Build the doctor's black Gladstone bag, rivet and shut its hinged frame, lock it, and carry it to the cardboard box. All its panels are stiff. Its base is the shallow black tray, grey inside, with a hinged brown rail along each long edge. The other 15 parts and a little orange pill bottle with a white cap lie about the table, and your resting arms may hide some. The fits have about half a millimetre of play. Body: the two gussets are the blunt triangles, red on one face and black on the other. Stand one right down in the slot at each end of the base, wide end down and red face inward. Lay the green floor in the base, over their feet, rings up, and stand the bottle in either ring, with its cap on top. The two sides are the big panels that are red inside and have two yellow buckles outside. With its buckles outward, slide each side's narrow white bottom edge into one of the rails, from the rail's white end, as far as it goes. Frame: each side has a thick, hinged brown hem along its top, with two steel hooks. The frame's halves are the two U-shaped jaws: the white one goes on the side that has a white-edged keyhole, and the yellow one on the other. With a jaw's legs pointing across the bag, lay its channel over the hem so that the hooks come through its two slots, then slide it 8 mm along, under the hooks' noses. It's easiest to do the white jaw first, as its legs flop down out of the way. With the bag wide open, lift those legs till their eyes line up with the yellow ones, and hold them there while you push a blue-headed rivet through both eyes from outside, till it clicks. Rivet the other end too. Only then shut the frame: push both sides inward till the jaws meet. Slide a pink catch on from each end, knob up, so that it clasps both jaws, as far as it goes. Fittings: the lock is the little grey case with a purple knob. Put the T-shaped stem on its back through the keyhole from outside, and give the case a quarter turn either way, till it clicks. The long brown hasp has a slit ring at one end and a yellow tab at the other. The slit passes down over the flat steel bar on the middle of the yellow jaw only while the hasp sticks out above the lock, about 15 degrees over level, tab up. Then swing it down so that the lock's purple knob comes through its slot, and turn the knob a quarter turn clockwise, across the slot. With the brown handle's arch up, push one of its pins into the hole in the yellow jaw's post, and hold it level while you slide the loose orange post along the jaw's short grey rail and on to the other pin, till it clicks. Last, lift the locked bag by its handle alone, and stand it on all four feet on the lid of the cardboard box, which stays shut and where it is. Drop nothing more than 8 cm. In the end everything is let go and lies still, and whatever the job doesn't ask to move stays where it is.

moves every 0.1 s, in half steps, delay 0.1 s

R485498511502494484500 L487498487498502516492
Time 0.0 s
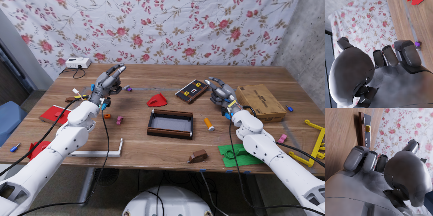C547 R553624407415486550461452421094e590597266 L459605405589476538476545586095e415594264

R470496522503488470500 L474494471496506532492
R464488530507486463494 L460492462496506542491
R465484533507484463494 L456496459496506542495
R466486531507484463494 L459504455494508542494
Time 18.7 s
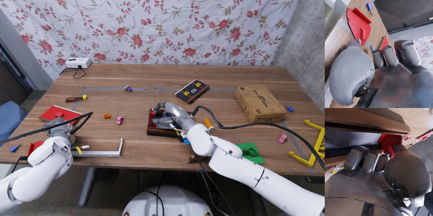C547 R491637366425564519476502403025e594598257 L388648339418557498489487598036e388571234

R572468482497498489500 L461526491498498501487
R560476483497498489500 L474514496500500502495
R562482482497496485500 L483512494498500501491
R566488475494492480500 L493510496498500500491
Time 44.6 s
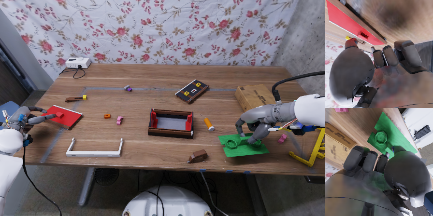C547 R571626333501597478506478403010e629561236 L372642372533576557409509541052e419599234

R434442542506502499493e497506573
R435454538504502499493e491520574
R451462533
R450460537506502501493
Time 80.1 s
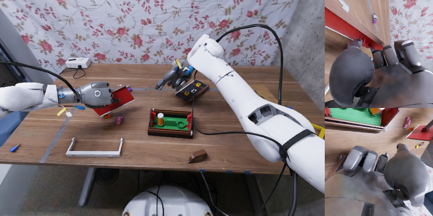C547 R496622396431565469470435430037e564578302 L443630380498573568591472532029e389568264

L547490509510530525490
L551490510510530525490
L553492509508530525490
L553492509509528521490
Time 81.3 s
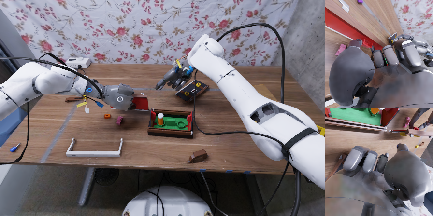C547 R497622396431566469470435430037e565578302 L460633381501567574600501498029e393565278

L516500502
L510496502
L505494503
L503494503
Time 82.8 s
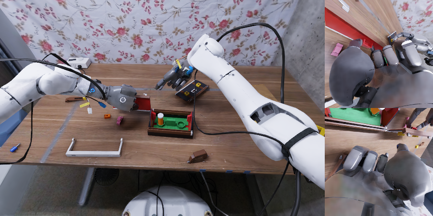C547 R497622396431566469470435430037e565578302 L462633381502566575600501497029e394566279

L510502492
L507502496
L502502499
hold
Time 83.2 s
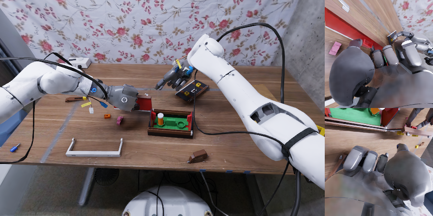C547 R497622396431566469470435430037e565578302 L463633380501567574600502497029e394566279

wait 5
L502500499
L504500499
L506498499
L506496499
L504496501
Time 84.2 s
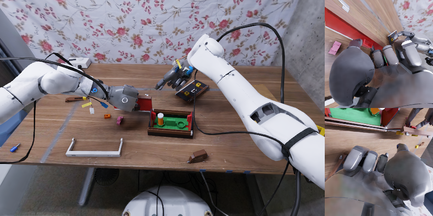C547 R497622396431566469470435430037e565578302 L464633380501567574600502497029e395566280

L503498503
L503502503
L501504502
L502502500
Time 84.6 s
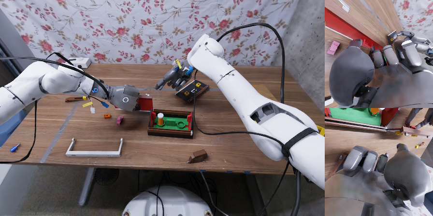C547 R497622396431566469470435430037e565578302 L464633380501567574600502497029e395566280

hold
L502496499
L500494498
L500496498
L500498498
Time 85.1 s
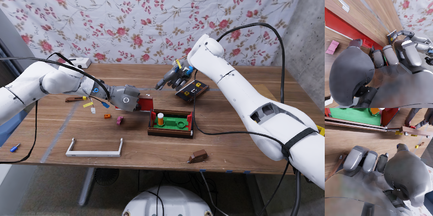C547 R497622396431566469470435430037e565578302 L465633380502567574600502497029e395566280

hold
L500502500
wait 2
L504500501
L508500500
L511500498
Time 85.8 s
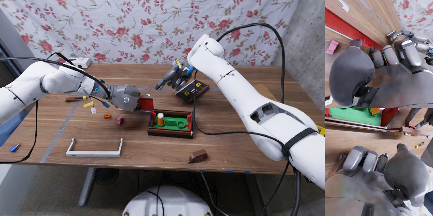C547 R497622396431566469470435430037e565578302 L466633380501567574600502497029e395567280

L511500498
L509498498
L500500500
L500500500
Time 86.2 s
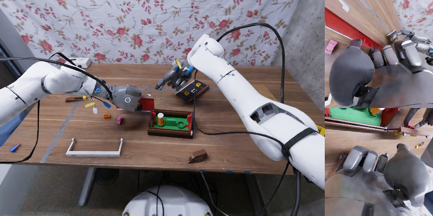C547 R497622396431566469470435430037e565578302 L466633380501567574600502497029e395567280

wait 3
L506498499
L515498499
L518498500496500501514
L521498499491502502508
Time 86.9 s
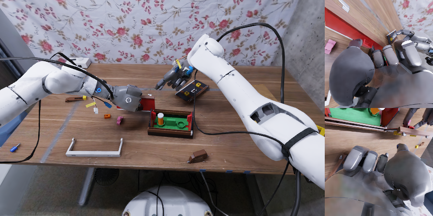C547 R497622396431566469470435430037e565578302 L468633380501568573600502497029e397567282

L520496501483502504508
L520492503474502504500
L525486506472502506500
L529484507472502506500
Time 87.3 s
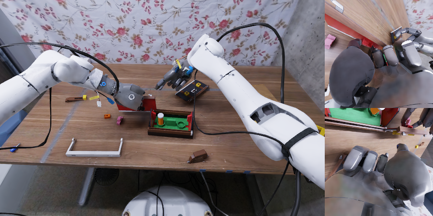C547 R497622396431566469470435430037e565578302 L469634379497580561600507496033e403565291

L531484507474502504500
L531486507477502503500
L528488505483502502500e534454554
L528490503481504502500e537446552
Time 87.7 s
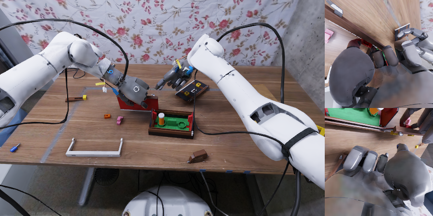C547 R497622396431566469470435430037e565578302 L472633379495588548600509495033e411560302

L518492502478504505500
L515492506482502506500
L515490506491500502500
L509494504e508482510
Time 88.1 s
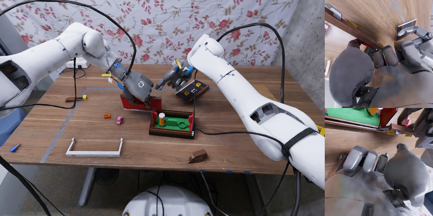C547 R497622396431566469470435430037e565578302 L476632380493593536599510493033e418552310

Le499488504
L494500501
L491500502
L494500501
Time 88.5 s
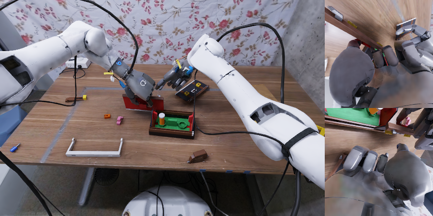C547 R497622396431566469470435430037e565578302 L477632380494593535599509492033e419550311

L494502501
L496502501
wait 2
R525508514507504496500 L502500499
R550516531514508491500 L509500498
R566524534517512488500 L513500499
